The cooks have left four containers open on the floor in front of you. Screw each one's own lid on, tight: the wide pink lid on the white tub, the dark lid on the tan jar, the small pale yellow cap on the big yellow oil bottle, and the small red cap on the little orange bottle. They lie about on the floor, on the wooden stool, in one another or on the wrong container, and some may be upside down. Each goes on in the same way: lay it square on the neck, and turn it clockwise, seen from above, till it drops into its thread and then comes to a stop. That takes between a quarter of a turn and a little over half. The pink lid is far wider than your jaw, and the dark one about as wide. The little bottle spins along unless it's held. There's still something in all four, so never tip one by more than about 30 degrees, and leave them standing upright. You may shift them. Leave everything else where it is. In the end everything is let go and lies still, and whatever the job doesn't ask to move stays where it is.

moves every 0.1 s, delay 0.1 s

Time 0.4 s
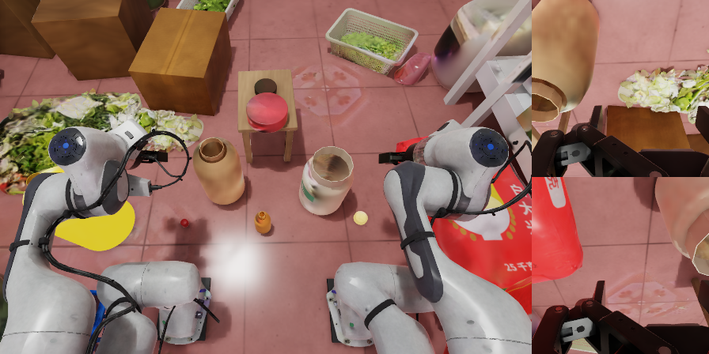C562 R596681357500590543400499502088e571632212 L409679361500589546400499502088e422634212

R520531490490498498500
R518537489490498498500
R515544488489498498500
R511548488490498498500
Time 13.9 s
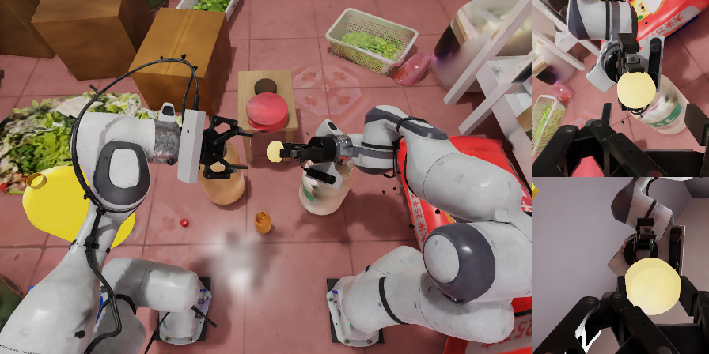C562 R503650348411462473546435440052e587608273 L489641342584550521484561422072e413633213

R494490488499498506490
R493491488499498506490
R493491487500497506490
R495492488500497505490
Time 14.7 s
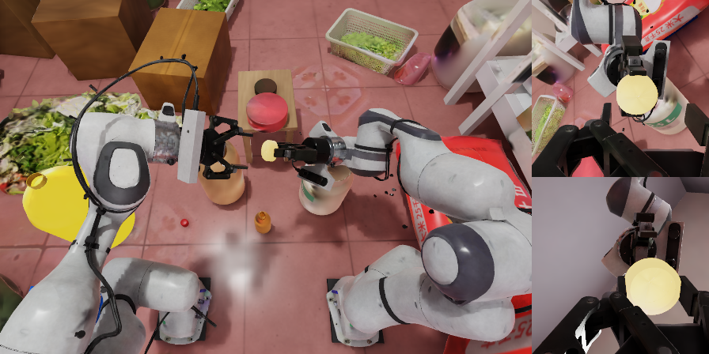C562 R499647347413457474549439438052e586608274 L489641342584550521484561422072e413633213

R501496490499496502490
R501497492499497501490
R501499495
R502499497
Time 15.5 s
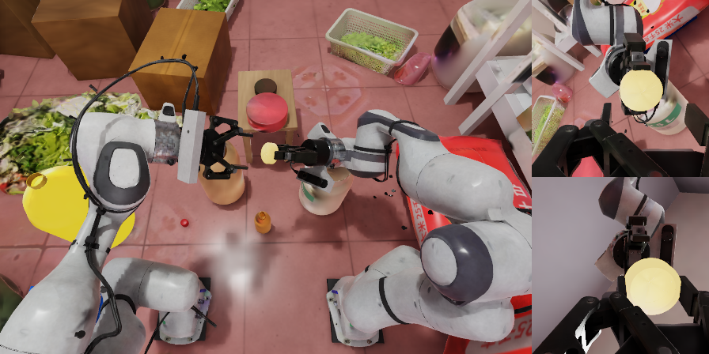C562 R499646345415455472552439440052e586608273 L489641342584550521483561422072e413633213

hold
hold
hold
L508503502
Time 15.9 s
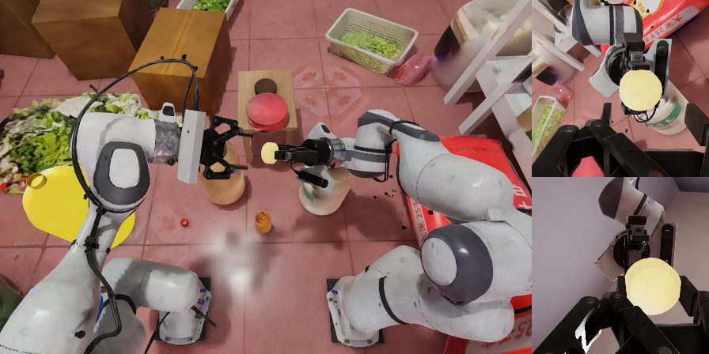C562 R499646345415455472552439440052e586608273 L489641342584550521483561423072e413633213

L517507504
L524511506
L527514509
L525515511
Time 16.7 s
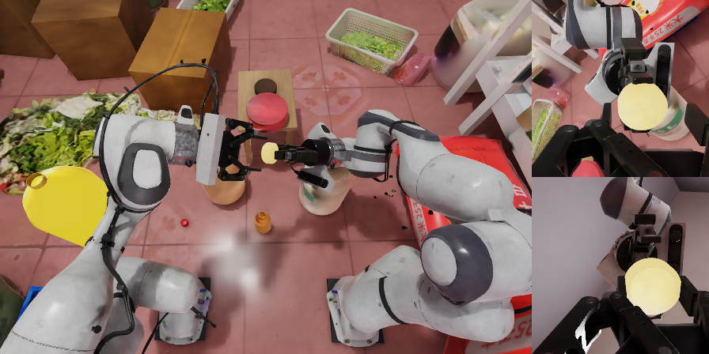C562 R499646345415455472552439440052e586608273 L498645343584550520482561423072e414631215

L513509508
L513509508
L512509508
L509508508
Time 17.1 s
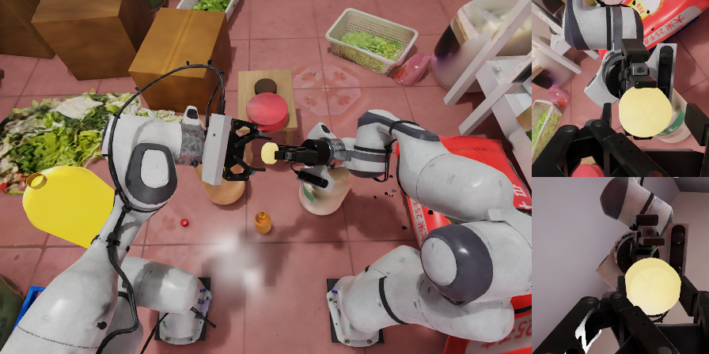C562 R499647345415455472552439440052e586608273 L501646343584550520482561423072e414630216

L507507507
L505505507
L504505506
L504504506
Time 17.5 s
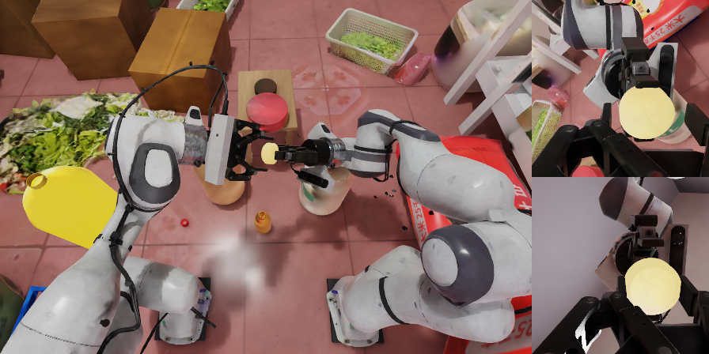C562 R499646344415455472552439440052e586608273 L501647344584551520482561423072e414629217

L504504506
L504504505500499500460
L503504503500499500460
L502502502500499500460
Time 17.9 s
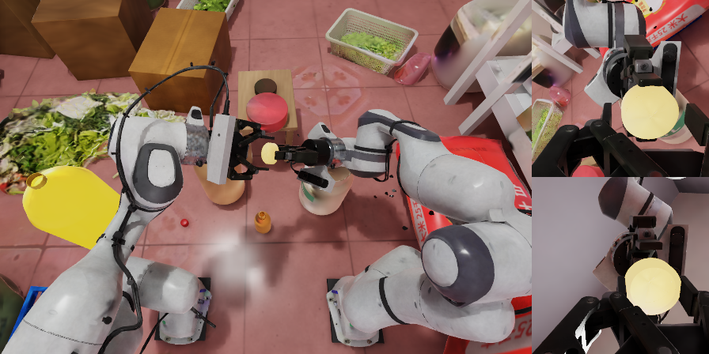C562 R499646344415455472552439440052e586608273 L502648345584550521483561423056e414629217

L501500500500500500460
L500499500500500500460
L500499500500500500460
L500499500500500500460
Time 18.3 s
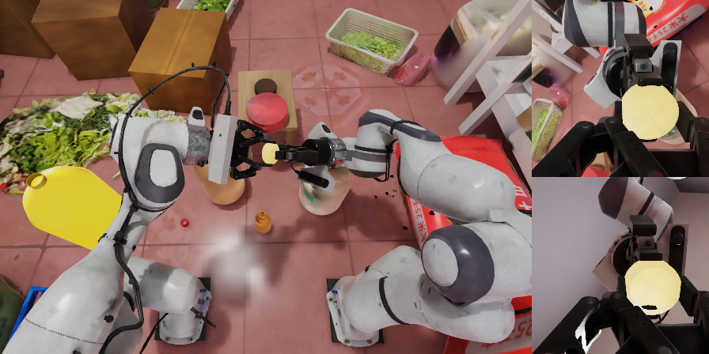C562 R500646345415456472552439440052e586608273 L502648345584550521483561423053e414629218

hold
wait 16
R498500500500500500520
R498500500500500500520
R498500500500500500520
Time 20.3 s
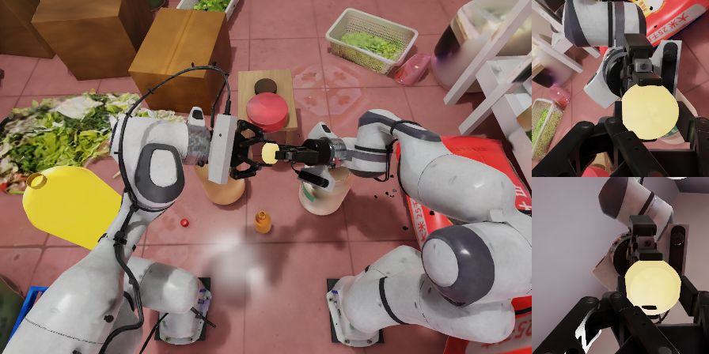C562 R500646345415456472552439440054e586608273 L502648345584550521483561423053e414629218

R499500500500500500515
R503498502
R505497503 L499503500
R506497503 L499503500
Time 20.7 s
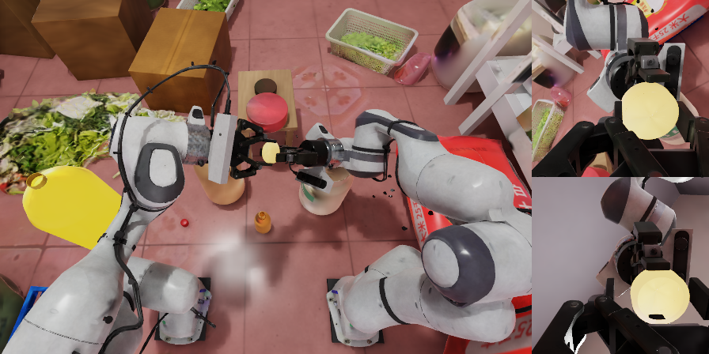C562 R498647344415457471551438441072e586608273 L503647345584550521483561423053e414629218

R506497503 L499503500
R505497503 L499503500
R503498501 L499502500
R502498500 L499502500
hold
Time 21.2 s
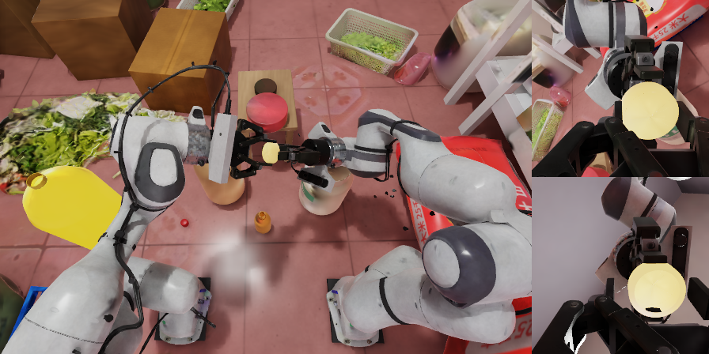C562 R499647345414457472551438440072e587608273 L503648345584550521483561423053e414628218

hold
hold
L496499499
R500501500 L494497498
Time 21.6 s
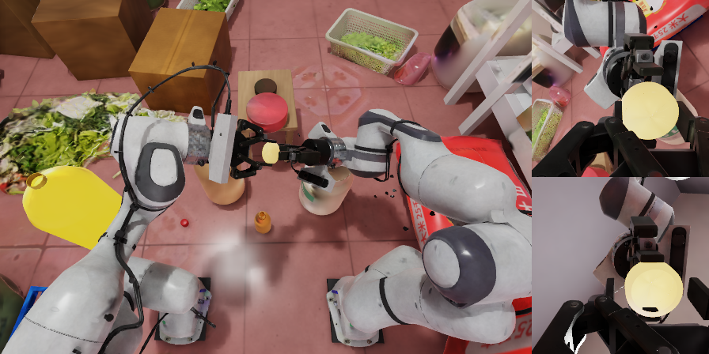C562 R499646344415456472551439440072e587608273 L503648345584550521483561423053e414628218

R501503501 L483491495
R503504501 L473486493
R497507501499498497500 L461483490499499503490
R492510501499496494500 L453481488498498505490
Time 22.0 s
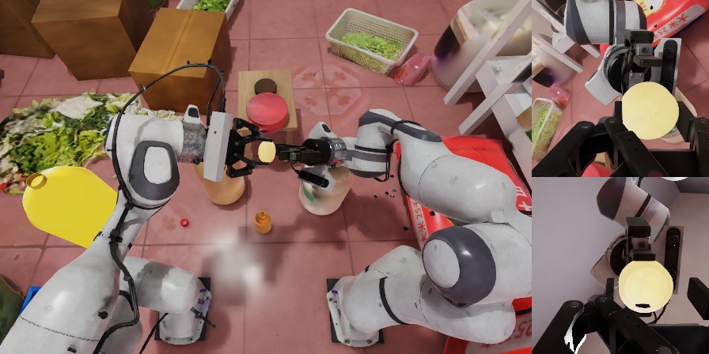C562 R500646345415456472551439440072e587608273 L498646346584550520483560422053e413629217

R488511500499495493500 L455482488497497505490
R480517499499493489500 L453487489496496506490
R472523499499492485500 L451493491495496507490
R466528500499490482500 L448497492494496509490
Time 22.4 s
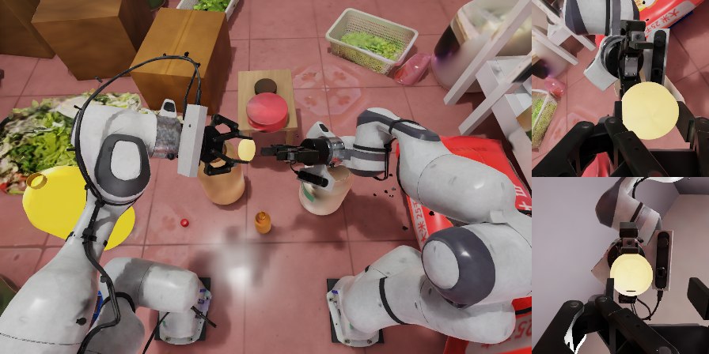C562 R497647344414459470551435443072e586608273 L485643344581555519481556419053e413630216

R472524501500492485500 L461497493496496507490
R471526501500491485500 L461498493496496507490
R470529500500491484500 L459500493495496508490
R467532499500490482500 L452502493494496509490
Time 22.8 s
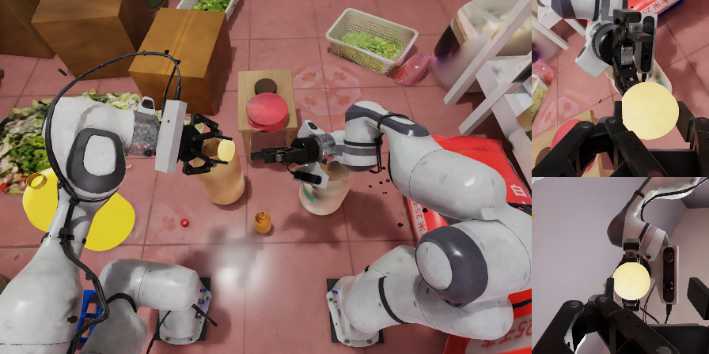C562 R489651343412469464547429448072e583607275 L473644344577561519480551416053e414631215

R472527500501492485500 L461499494496496507490
R472527500501492484500 L459500495495496507490
R472528500501492483500 L457502495494496508490
R470531499501491481500 L452503495493496509490
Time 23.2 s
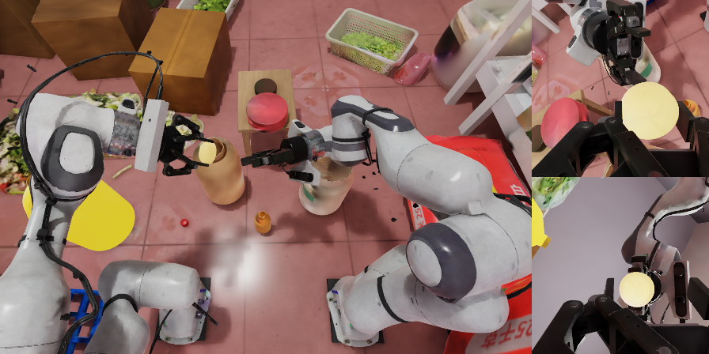C562 R482656342411480458541423451072e580607277 L461645343572567518480546414053e415631215

R476526499501493484500 L461500497495496507490
R475526499501493484500 L460500499494496507490
R475528499502492483500 L457502499494496508490
R472530498502492481500 L451503498493496509490
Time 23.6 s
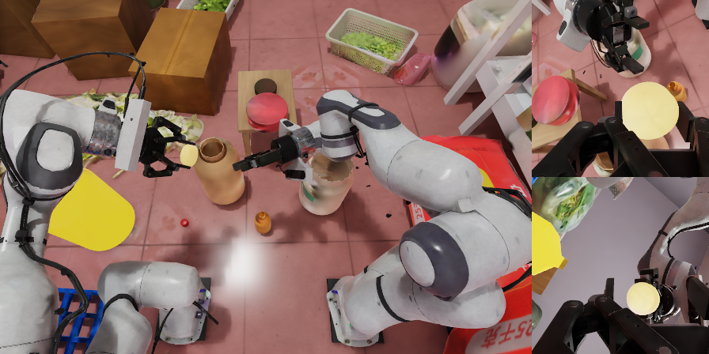C562 R476661340412492453533418454072e577607279 L449646342568572518480541411053e416630216

R477526500502493485500 L461501498494496507490
R476526500502493484500 L460501498494496507490
R476527500503493483500 L457502497494496508490
R474529500503493481500 L450503496493496510490
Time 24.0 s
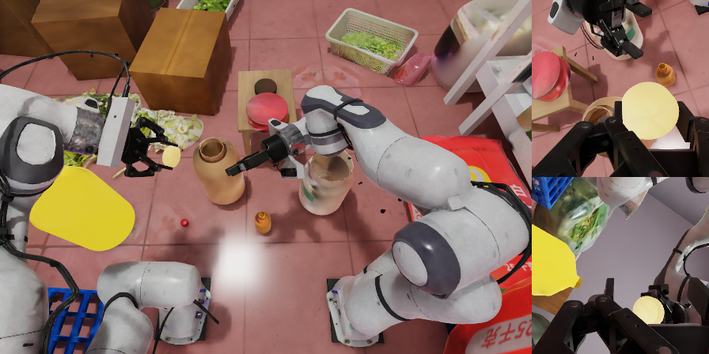C562 R470665339415503448525414455072e574607281 L438648342562576517482535408053e417627219

R478525500503494484500 L460501497494497508490
R478525500503494484478 L459500497495497508490
R478526500504494483478 L456502497495497508490
R477528500504493481478 L450503496494497509490
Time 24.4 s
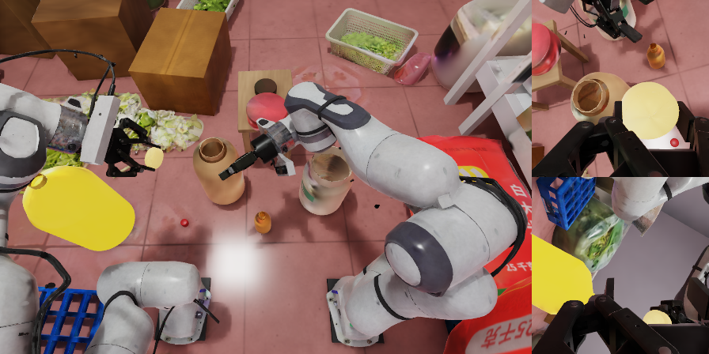C562 R465669338418514444516412455063e572607282 L428649342557581516483530406053e417625221

R480523501504494485494 L459501496495498507490
R479523502504495485500 L458500496495498507490
R479525503505495483500 L456501495495498508490
R478527502506495481500 L450502495494497510490
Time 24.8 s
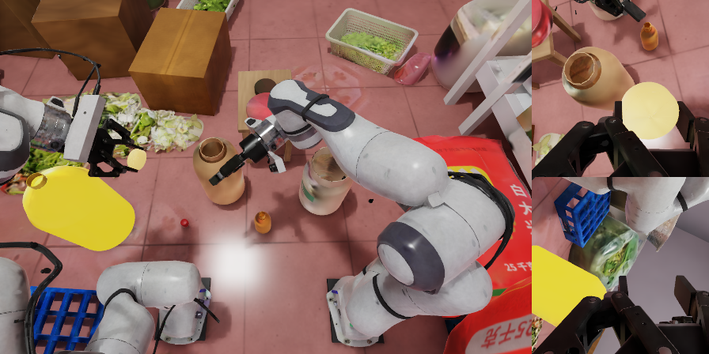C562 R459673336424525441507412453050e568608283 L416651342551585514485525404053e418623224

R481522503505495485500 L460500495495498508490
R480521503505495485500 L459500495495498508490
R480523504506496484500 L456501494495497508490
R478525504507496482500 L449502493495497509490
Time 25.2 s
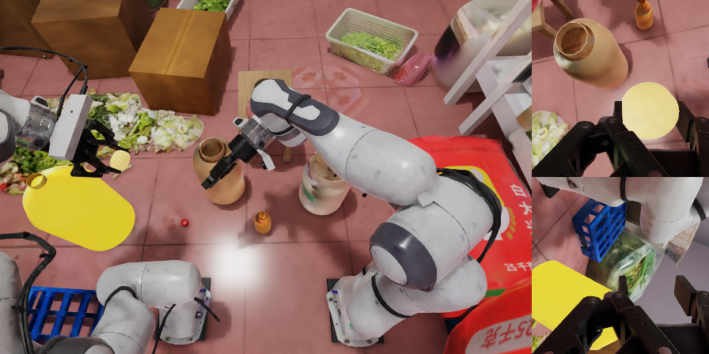C562 R454676335431539439495413450050e565608285 L403653343544589512488519403053e418620228

R481521504506496485500 L459500493496498507490
R480520504507496485500 L458500493495498507490
R480521506508496484500 L456500493495497508490
R478522506509496483500 L450501493494496509490
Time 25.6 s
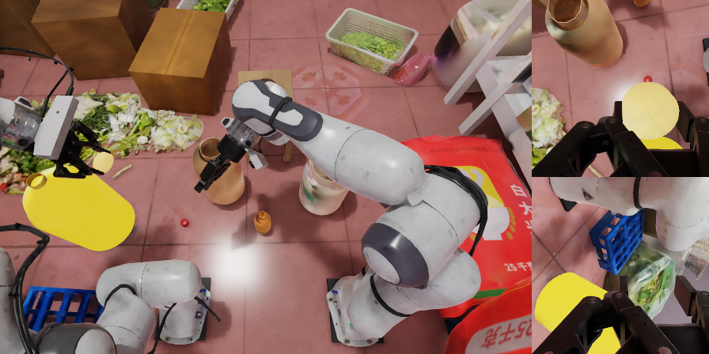C562 R450679334438549439487416447050e562609286 L392655342538592511490516402053e418618232

R481519506507497486500 L460499494495497507490
R480519507508497486500 L459499494495497507490
R480520508509498485500 L456500494495497508490
R478520509510498484500 L450501493495497509490
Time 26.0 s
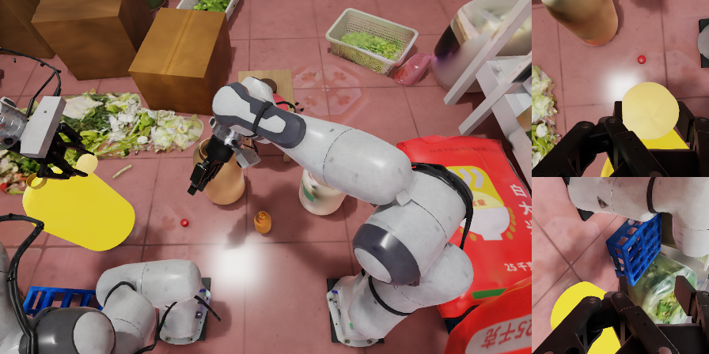C562 R445682334448561441476423441050e557610288 L379656342531595509494511401053e418615237

R480517507509498487500 L459499495496498507490
R478517508509498487500 L457500496497497508490
R478519509511498486500 L454500496496496509490
R476520510512498485500 L448501495496496510490
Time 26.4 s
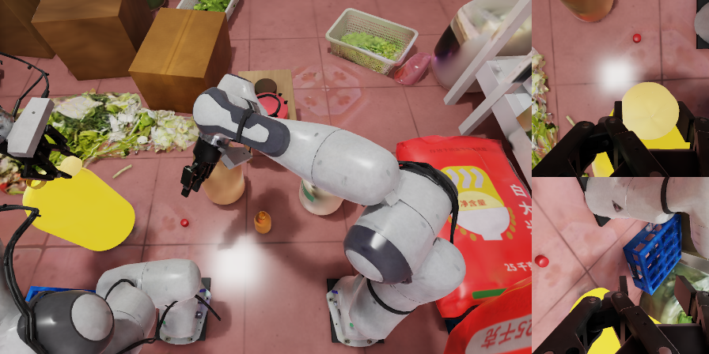C562 R441684334457571445468431435050e553611289 L368658341524597507498507400053e417613241

R479518509510498488500 L458499495497497507490
R477518509510498488500 L457500495497497507490
R476521511512498487500 L454501494496497508490
R474522513514499486500 L448502494496496510490
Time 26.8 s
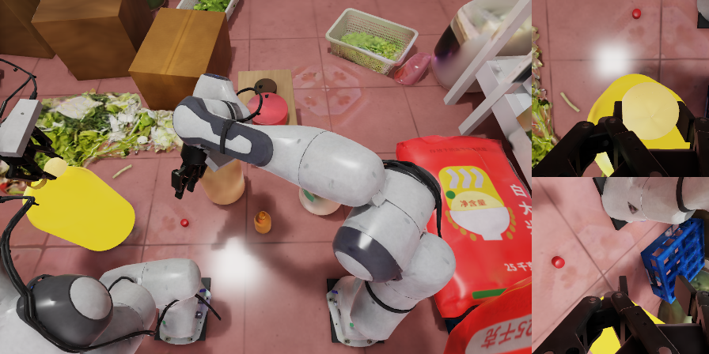C562 R436687335466580451461440430050e548613290 L356660341517598505502505400053e417611246

R476519511511499489500 L459500494496497508490
R473523510512499490500 L458502494496497508490
R472528511514499489500 L455503494496496509490
R471532512516499488500 L451505494496496509490
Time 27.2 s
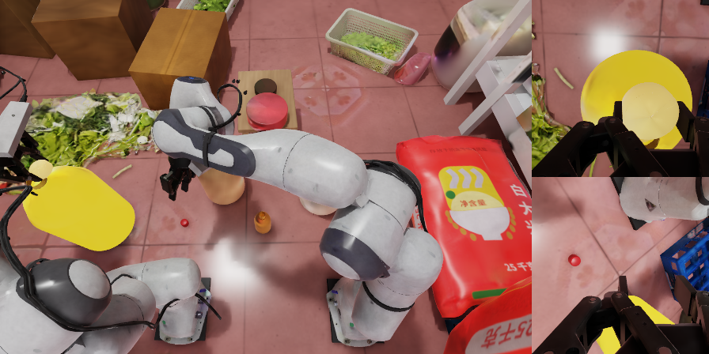C562 R431691336475588459456452424050e542616292 L344662341509600503506503400053e416610251

R468539511516499488500 L456505493497497508490
R467545510516499489500 L463505493497497507490
R468548511515500491500 L469503493497498506490
R472552511513500492500 L478500494498499504490
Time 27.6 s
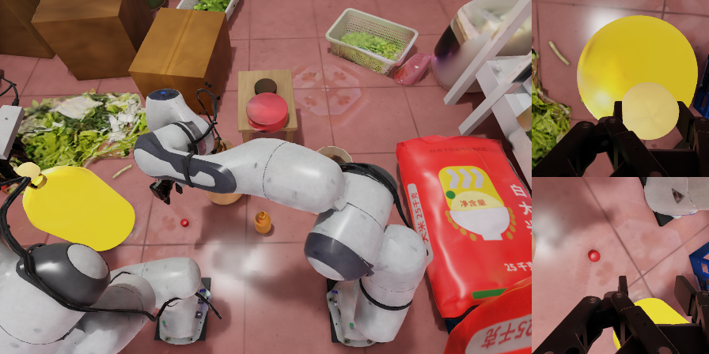C562 R423701337484595472451468419050e535620292 L334666341503600502510501401053e415609255

R477553510511499494500 L485497494498500503490
R480554510511499495500 L489495493498500503490
R485541509509499496500 L491494493
R487542507508499496500 L492493493
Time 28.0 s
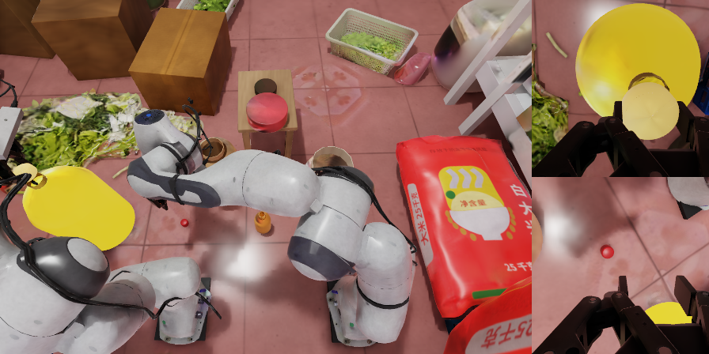C562 R418715338489597479450476417050e528624293 L332666341502600501511501401053e415609256

R489544506507499497500 L493493494
R489549506507499497500 L494494495
R491542505506499497500 L497496496
R494546503505498497500 L499499498
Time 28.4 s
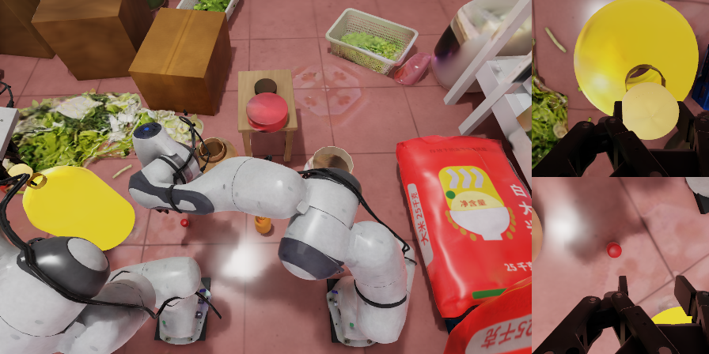C562 R416725339490598482449480417050e524628294 L330665340500600501511501401053e415609256

R495548503505498498500
R495553503506498498500
R497544503505498498500
R498543502505498498500
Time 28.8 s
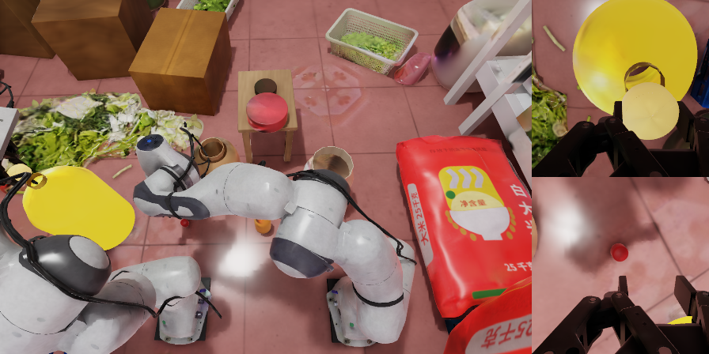C562 R415736339491598484448481416050e520631296 L330665340499600500510500401053e415609257

R498539502504498498500
R499536502504498499500
R499534501504497499500
R499530501504497499500
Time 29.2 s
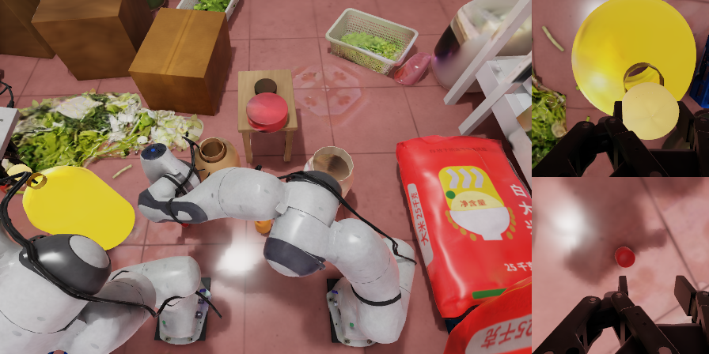C562 R414745340491598485448483417050e517634297 L330665340500600499511499401053e415608257

R500525501504497499500
R500522501504497499500
R501520501504497499500
R501520501503497499500
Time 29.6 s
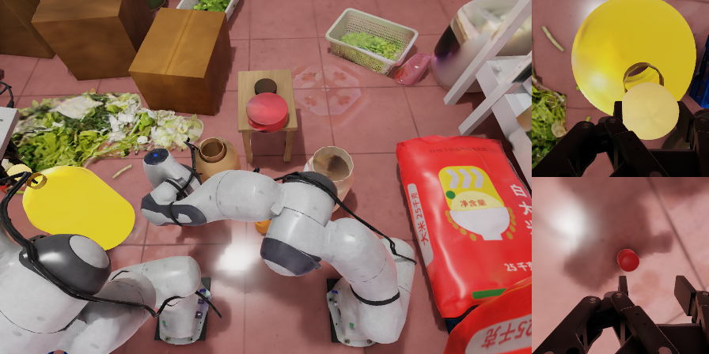C562 R414750340491599485447483417050e516637297 L330665340500600499511499401053e415608257

R501520501503497498500
R500520501503497499500
R500519501503497499500
R499516501503497499500
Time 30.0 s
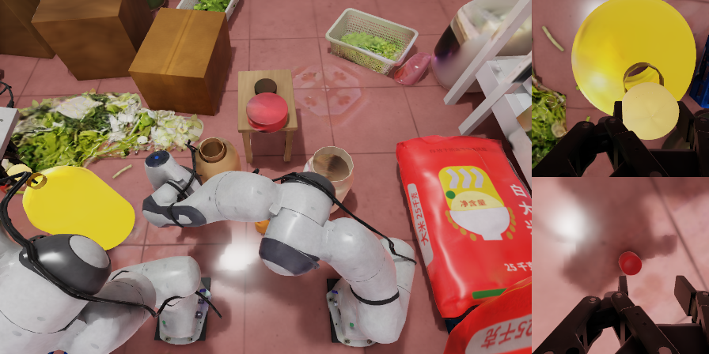C562 R414753340492599485447483417050e515637297 L330665340500600499511499401053e415608257

R500514501503497499500
R499511501503497499500
R499510501503497499500
R499510501503497499500
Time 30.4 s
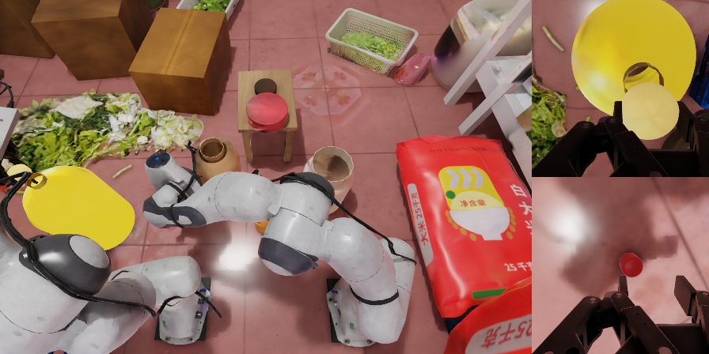C562 R414754339492599485447483417050e514638298 L330665340500600499511499401053e415608257

R499510502503497499500
R499509501503497499500
R499507501502498500500
R499504501
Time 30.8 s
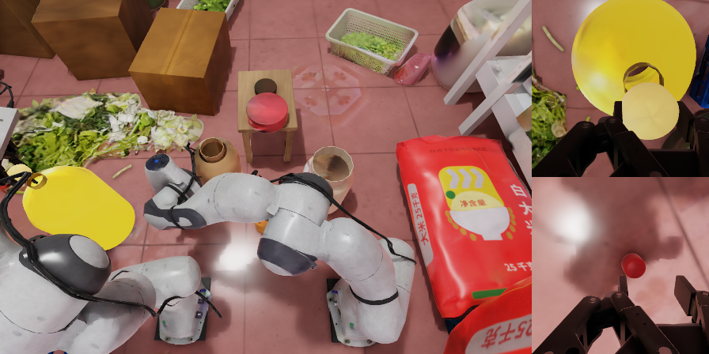C562 R414756340493599487449486415050e514639298 L330665340500600499511499401053e415608257

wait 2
R501498501
R501498501
R501498501
R501498501
R501498501
R501498501
R501498501
hold
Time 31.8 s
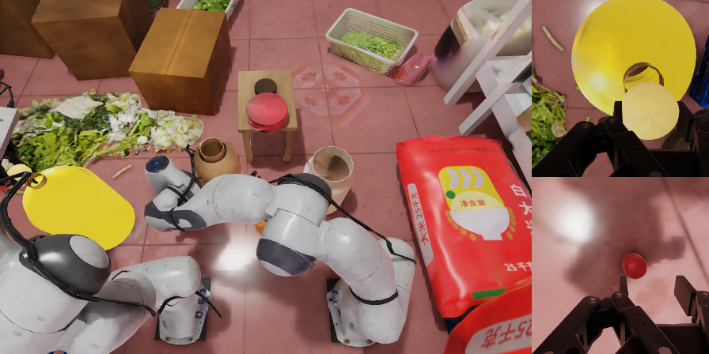C562 R414757340493599488450486415050e513639298 L330665340500600499511499401053e415608257

hold
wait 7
R501507499 L506505501
R500513499 L511510501
R500523499 L512513501
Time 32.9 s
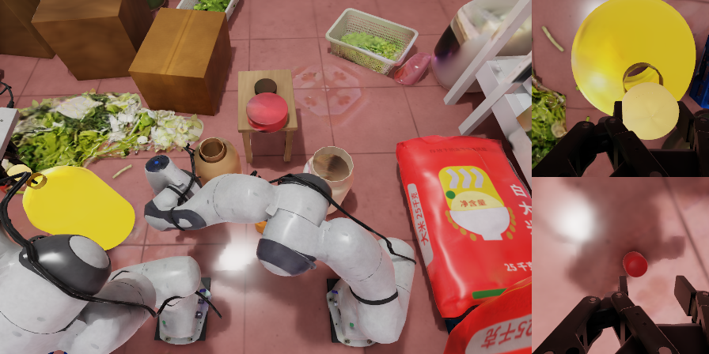C562 R414756340493599488450486415050e513639298 L330666339500600499510499401053e415609256

R499532499 L511513502
R497540500 L507511503
R496542500 L504509504
R495535500 L502506504
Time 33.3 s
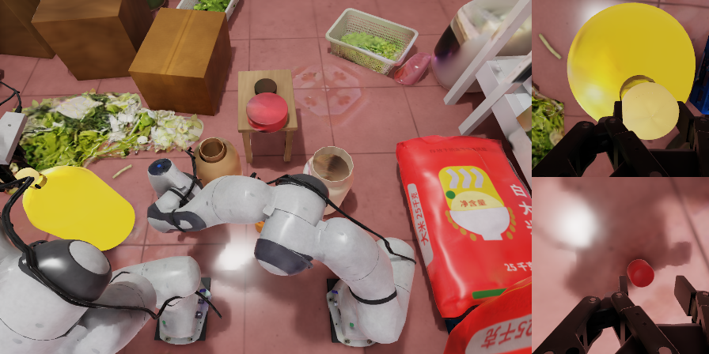C562 R415764340494599488450487415050e512642298 L333669339502600499509499400053e416609255

R494528499 L501505504
R493523499 L500505503
R492516499 L500507503
R491511499 L500509503
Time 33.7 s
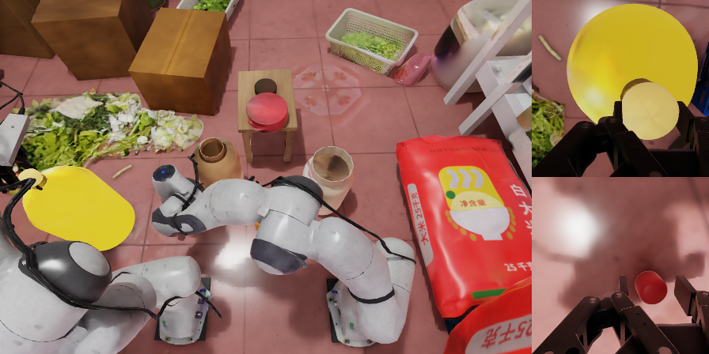C562 R416770340495599489450488415050e510645299 L333671339502600499508499400053e416609255

R491508499 L500510502
R491507500 L500511502501498502490
R491507500 L500511501
R491507500499500502460 L500512499
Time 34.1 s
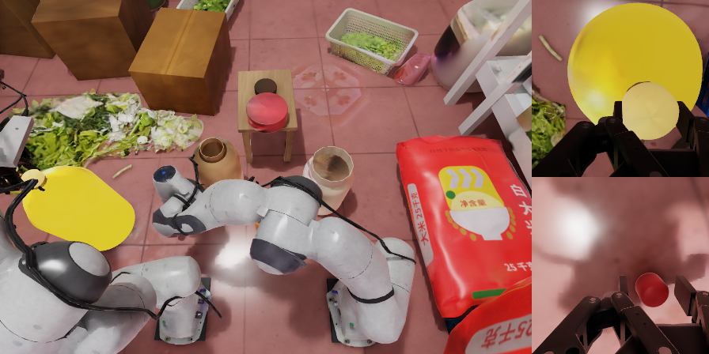C562 R415771340494599489450487415050e510645299 L333673340501600500508500400053e416609254

R492506500499500501460 L500512499
R494505500499500501460 L500510499500497501490
R496504500500500501467 L500506499500497501490
R498504500500500500470 L500504499500497501490
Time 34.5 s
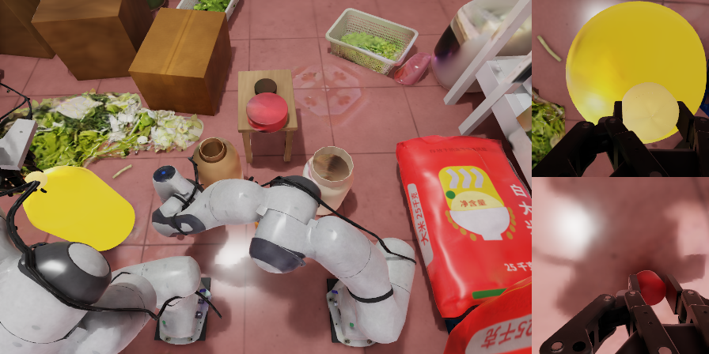C562 R414772340493599488450486415030e509646300 L333676340501600500508500400053e416609254

R498504500500500500470 L500502499500497501490
R498504500500500500470 L500502499500497501490
R498504499 L500502499500497501490
R498504499
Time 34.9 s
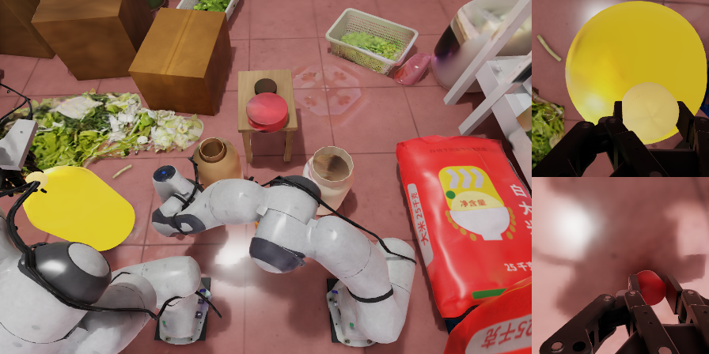C562 R414772340493599488450486415030e509646300 L333676340501600500509500400053e416609254

R498504500
R498504500
R498504500
R498504499
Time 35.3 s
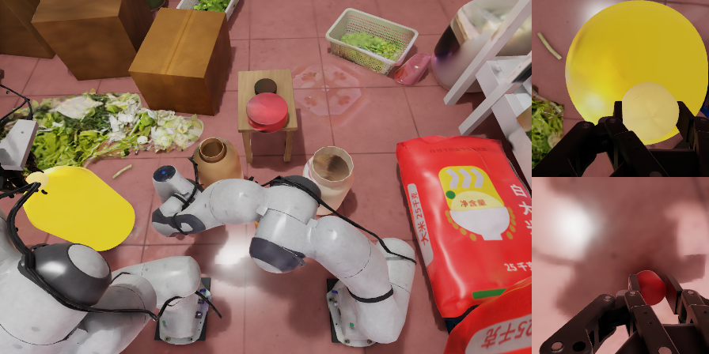C562 R414772340493599488450486415030e509646300 L333677340501600500510500401053e416609254

R498504500
R498504499
R498504500
R498504499
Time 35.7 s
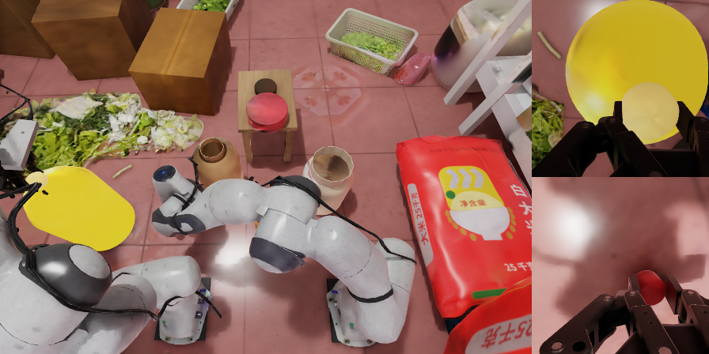C562 R414772340493599488450486415030e509646300 L333676340500600500510500401053e416609254

R498504499
R498504499 L500501499500509500490
R498504499 L500501500500519500490
R498504499 L500501500500527500490
R498504499 L500501500500530500490
R498504499 L500502500500532500490
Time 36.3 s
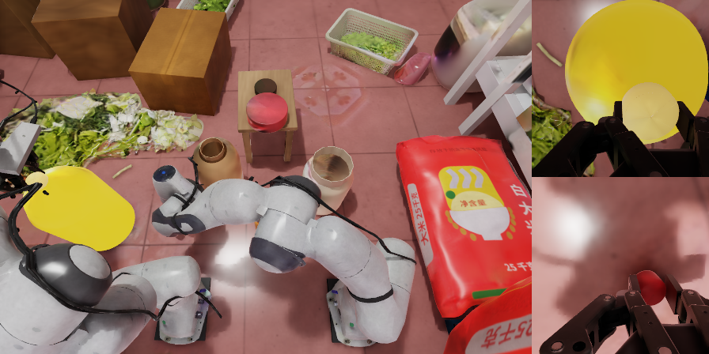C562 R414772340493599488450486415030e509646300 L333677340499600500490500400053e416609253

R498504499 L500502500500532499490
R498504499 L500502500501533499490
R498504499 L501503500501533498490
R498504499 L500503500501524499490
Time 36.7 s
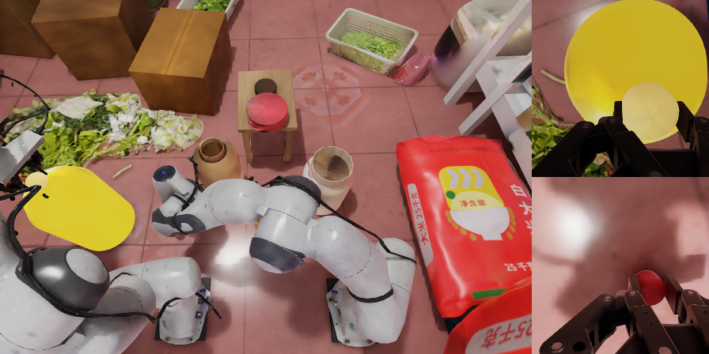C562 R414772340493599488450486415030e509646300 L333677340499600500460499408053e415610252

R498504499 L500503500500514499490
R498504499 L500503500500507499490
R498504499 L500503500500505499490
R498504499 L500503500500504498490
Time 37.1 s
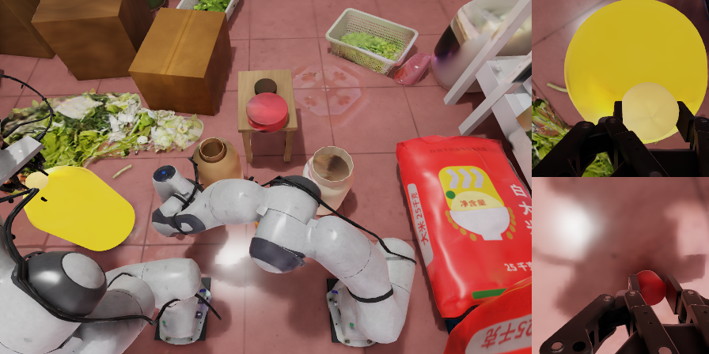C562 R414772340493599488450486415030e509646300 L333677340499600500452499413053e414610251

R498504499 L500503500500504498490
R498504499 L500503500500503498490
R498504499 L500503499
R498504499 L500503499
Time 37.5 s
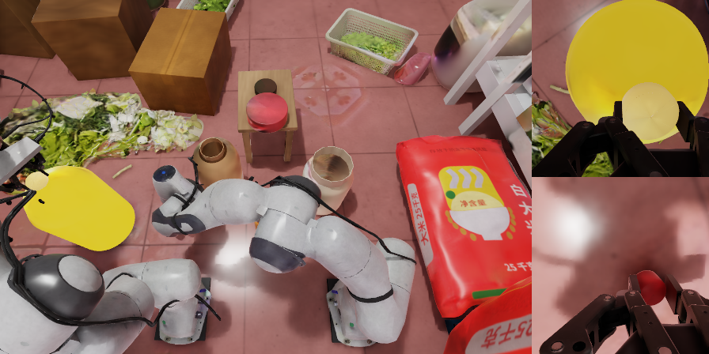C562 R414772340493599488450486415030e509646300 L333677340500600501449501414053e413610250

R498504499 L500503499
R498504499 L500503499
R498504499 L500503499
R498504499 L500503499
R498504499 L500503499499514500490
R498504499 L500503500499528500490
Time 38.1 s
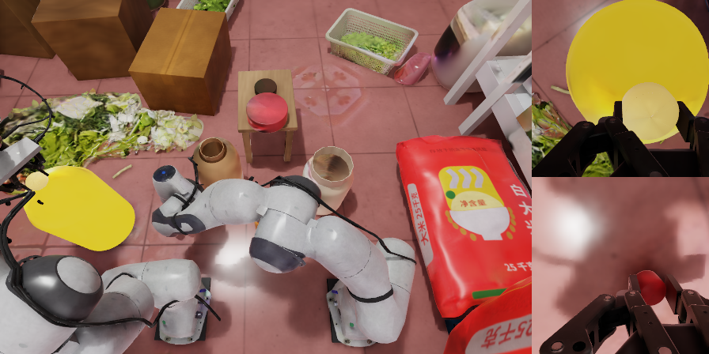C562 R414772340493599488450486415030e509646300 L333677340499600501446500416053e413611250

R498504499 L501503500499539500490
R498504499 L501502500499543499490
R498504499 L501502500499537499490
R498504499 L501502500500530499490
